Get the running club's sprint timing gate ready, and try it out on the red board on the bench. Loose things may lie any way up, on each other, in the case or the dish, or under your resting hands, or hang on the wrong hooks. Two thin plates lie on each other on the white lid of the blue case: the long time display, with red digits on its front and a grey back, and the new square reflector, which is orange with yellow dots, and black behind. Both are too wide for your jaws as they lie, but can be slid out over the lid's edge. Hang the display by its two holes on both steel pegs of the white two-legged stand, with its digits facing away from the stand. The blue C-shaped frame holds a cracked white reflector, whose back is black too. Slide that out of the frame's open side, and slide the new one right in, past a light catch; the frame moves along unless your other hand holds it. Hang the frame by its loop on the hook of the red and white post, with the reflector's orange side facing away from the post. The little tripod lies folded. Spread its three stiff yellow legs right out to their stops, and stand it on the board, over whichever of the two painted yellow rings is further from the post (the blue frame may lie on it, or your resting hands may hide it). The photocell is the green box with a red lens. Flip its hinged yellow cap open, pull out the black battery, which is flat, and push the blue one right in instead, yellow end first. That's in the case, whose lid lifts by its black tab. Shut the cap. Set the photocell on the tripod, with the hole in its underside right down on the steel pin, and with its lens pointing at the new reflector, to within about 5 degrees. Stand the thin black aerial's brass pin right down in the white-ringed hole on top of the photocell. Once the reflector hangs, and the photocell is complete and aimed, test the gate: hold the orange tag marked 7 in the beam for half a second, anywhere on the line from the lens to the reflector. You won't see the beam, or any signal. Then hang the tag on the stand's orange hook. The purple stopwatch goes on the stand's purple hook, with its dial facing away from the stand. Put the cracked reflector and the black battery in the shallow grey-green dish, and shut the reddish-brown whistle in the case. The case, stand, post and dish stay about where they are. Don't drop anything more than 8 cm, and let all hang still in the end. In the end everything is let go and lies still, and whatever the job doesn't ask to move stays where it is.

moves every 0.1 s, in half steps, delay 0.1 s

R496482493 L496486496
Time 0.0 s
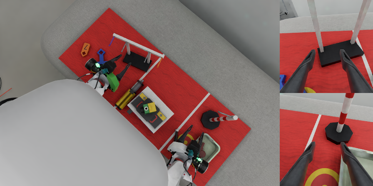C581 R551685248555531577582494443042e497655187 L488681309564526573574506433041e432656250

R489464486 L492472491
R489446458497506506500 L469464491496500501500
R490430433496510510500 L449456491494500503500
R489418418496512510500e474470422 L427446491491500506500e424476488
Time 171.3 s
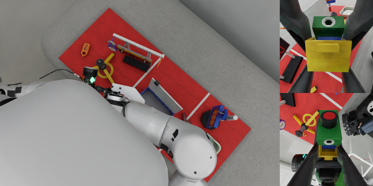C581 R481652269485596524479520404028e526604236 L485660269593535488480522405028e403639267

R504502499
R503502500
hold
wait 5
R503502500500500497514
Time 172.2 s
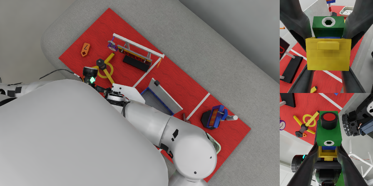C581 R482652269485596524479520404028e526604236 L485660269593535488480522405028e403639267

R503502500501500499508
hold
hold
hold
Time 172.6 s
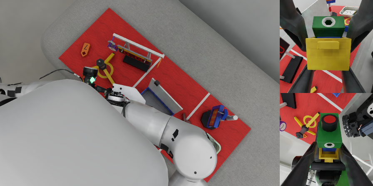C581 R482652269486596524479521404037e526604236 L485660269593535488480522405028e403639267

hold
R500488497
R503476494
R504472496
R504476496
R503486497
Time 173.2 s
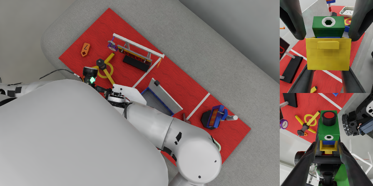C581 R482648268486596524479521405037e527602235 L485660269593535488480522405028e403639267

R501496499
hold
hold
R500498500499500499463
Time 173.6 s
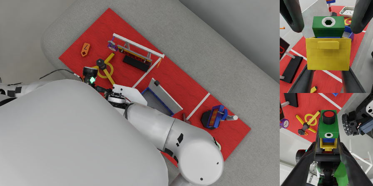C581 R483647267486596524479521405037e528601235 L485660269593535488480522405028e403639267

R500498500499500499463
R499498501500500500479
hold
hold
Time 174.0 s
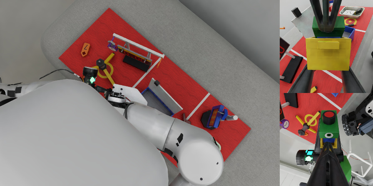C581 R483647267486596524479521404000e527601235 L485660269593535488480522405028e403639267

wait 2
R490498501503498509500
R483494503503496517500
R475492503503494525500
R469490505505494531500
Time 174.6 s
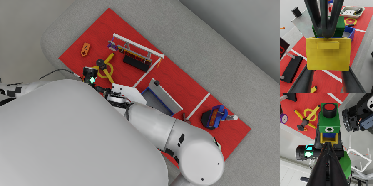C581 R480646268477594525479521404000e528602235 L485660269593535488480522405028e403639267

R477500506504496521500
R486510503501498510500
R490516504
R493520504
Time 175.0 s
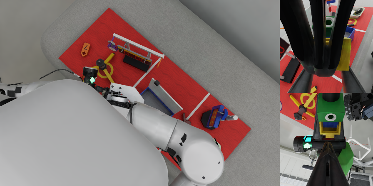C581 R476646269465590527479520404000e529605234 L485660269593535488480522405028e403639267

R500512500
R509504497
R518502496
R525502494
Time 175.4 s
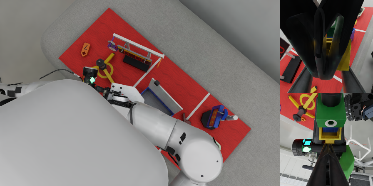C581 R476648269465590527479520404000e529606234 L485660269593535488480522405028e403639267

R523504494
R518506496
R509504497
R504502499
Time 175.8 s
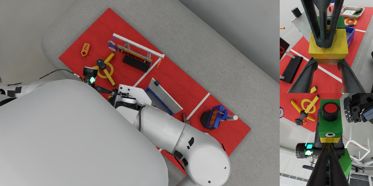C581 R480648268465590527479520404000e532606232 L485660269593535488480522405028e403639267

hold
hold
R501492496
R503482494
R503478497
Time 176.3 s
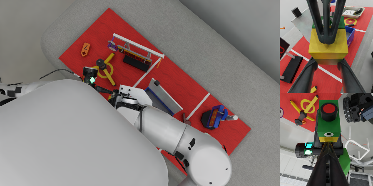C581 R481647268464590526479520404000e532606231 L485660269593535488480522405028e403639267

R503480497
R501490499
hold
hold
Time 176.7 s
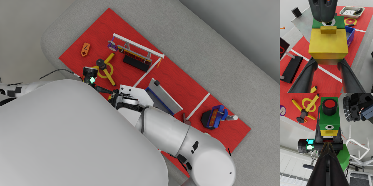C581 R481644267465590526479520404000e533604231 L485660269593535488480522405028e403639267

hold
R503496494493504510514 L497506489494500503490
R506492492486506520505 L493512476491500506490
R511486486476512535500 L492526460486502508490
R514482480466516548500 L493536450479504510490
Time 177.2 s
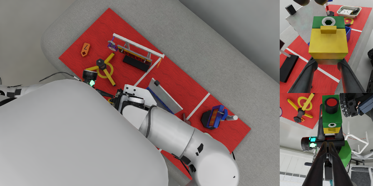C581 R482643266456587520474509404004e535605229 L484662265592536486479517404028e403640265

R518484482463518554506 L513536462476506510490
R518484482463520554506 L530532476476508510490
R518488482466522554506 L548524489477506508490
R518492482466524554505 L561520493479502507490
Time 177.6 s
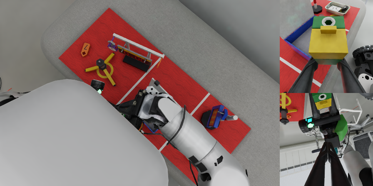C581 R485639261426567507466471410003e541610221 L487669258588540475474498404028e408645263

R518498482464526552505 L548510497486500503490
R518500482467528552500e512550452 L530504499493500501490
R518502482467530552500e507554448 L513504499
R518504482466530551500 L504500499
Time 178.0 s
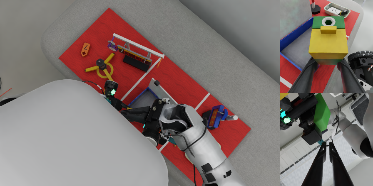C581 R489638257407535510468437429007e544618211 L495671258587540471474488404028e416650263

R520508483467532549500
R521512482466534548500
R521516482466536548506
R523518483466536548506e486538438
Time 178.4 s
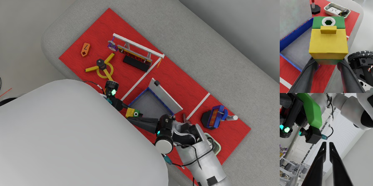C581 R493639254404504529482413454008e544625200 L496671258587540471474488404028e416650263

R523520483464536546505e483536438
R523522483464538544500
R524526485464538544500
R524528485464538544500
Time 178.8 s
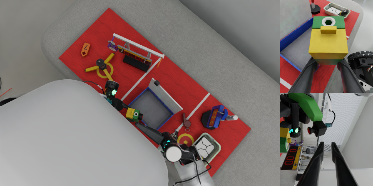C581 R498643251419484556505402480014e541631188 L496671258587540471474488404028e417650263

R524530485462540541500
R526532483462540541500e476512448
R527534485462538541505e473512450
R528538486460540539505
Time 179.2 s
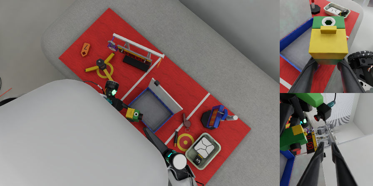C581 R504649248445481581533406501015e538633178 L496671258587540471474488404028e417650263

R528538486459540538505
R528540486459538538500
R528542486459538535500
R528542486459536535500e483502474
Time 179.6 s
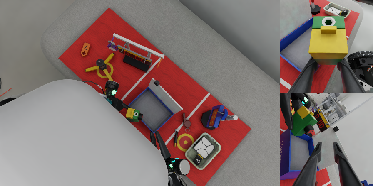C581 R511657246476497597561422513020e535633172 L496671258587540471474488404028e417650263

R530546487457536537500e483502477
R531546489455536537500
R531546489455534537500
R533546490455534534500
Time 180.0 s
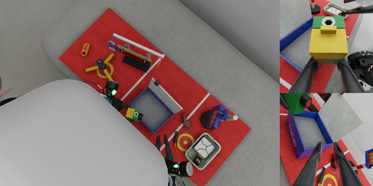C581 R518667243500527596584447515020e533633169 L496671258587540471474488404028e417650263

R534548492455534534500
R534546495456532535500
R535548496455530534500
R537548497455530534500e497520520
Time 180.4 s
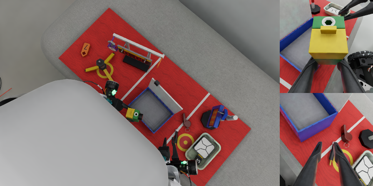C581 R524677241511557582596472507020e533633170 L496671258587540471474488404028e417650263

R535542499460528531500e497520523
R530540499464526530500
R521526502476516518500
R513514501486508511500
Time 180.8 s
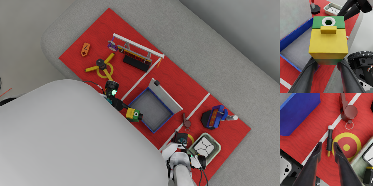C581 R532688240508583555599497490020e533637175 L496671258587540471474488404028e417650263

R506506500494504506500
hold
hold
hold
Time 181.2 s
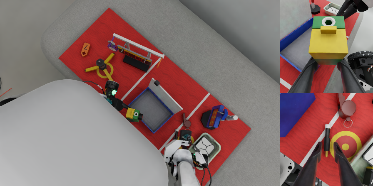C581 R533689240507586551599500487020e533638177 L496671258587540471474488404028e417650263

R499510507499502501500
R499520513497504500500
R500526517497504500500
R500530517
R500524514
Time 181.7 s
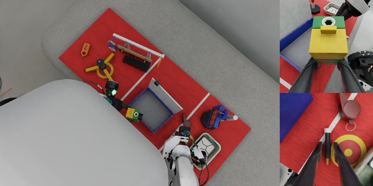C581 R534693243508586550599500484020e532640180 L496671258587540471474488404028e417650263

R500518511
R501510507500500500479
R500502503500500500479
R499500501500500500492
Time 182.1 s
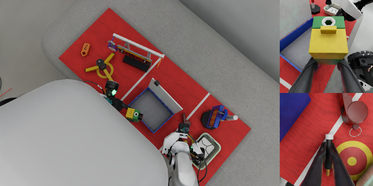C581 R534696245508586550599500484008e531642183 L496671258587540471474488404028e417650263

R499500501500500500494
R500500500500500500494
R500500500499500501494
hold
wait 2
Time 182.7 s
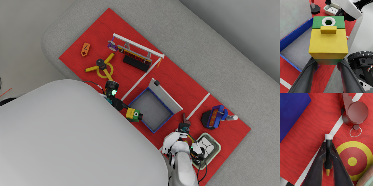C581 R534696245508586550599501484007e531642182 L496671258587540471474488404028e417650263

hold
R500482500 L500502500
R500464500 L499502501499500499490
R499448507510498499494
R491438514517496497494
R477422528531492497494
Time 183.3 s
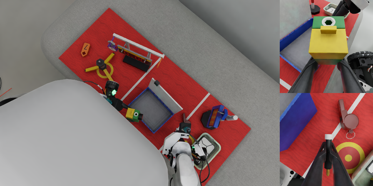C581 R533688246507584554599501485007e533640181 L496671258587539471473488404028e417650263

R467406541547488499494
R457398542557486500494
R447398538561484499494
R439406529564482499494
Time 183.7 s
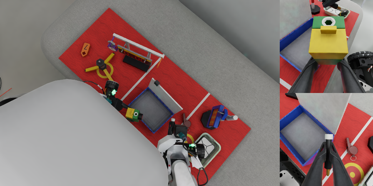C581 R525667255501559581600504496007e533638178 L496671258587539471473488404028e416650263

R433414524565480503494
R428432518565480506494
R426444514565480506494e456538504
R429462511562480506494e452542514
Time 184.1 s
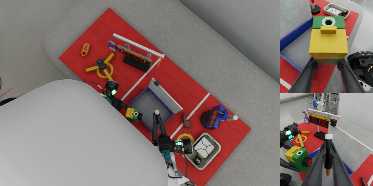C581 R510649260487511598599503513007e529642177 L496671258587539471474488404028e416650263

R433472512562482506494
R446488511548486506494
R460498511535490504494
R480508506518494502494
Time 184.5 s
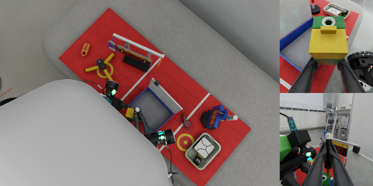C581 R498644263476471592597498525007e521649182 L496671258587539471474488404028e416650263

R493514499506498500494
R499510499
R497504500
hold
